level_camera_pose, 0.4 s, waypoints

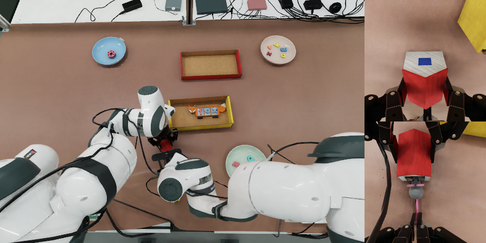R -67 913 93, -7 95 30, 97 0 24, 6. L -97 904 191, 10 93 -35, 97 -1 25, 52. Camera 938, -2 94 33, 100 2 0
R483728273493595530597500524006 L476726298510593465597499525052

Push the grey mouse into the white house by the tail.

R483728274493595530597500523000 L475726296510593463597500525012
